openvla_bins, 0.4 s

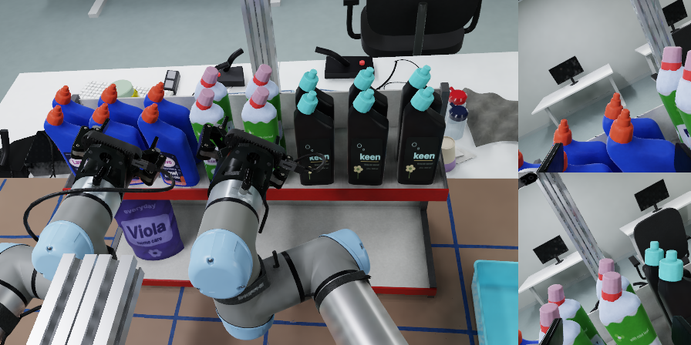R -13 -72 849, 13 -63 77, 92 36 13, 88. L -228 -75 912, 12 -63 77, 92 35 14, 87. Camera 1196, -13 -66 -74

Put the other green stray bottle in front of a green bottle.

128 128 128 128 128 128 254 128 128 128 128 128 128 255
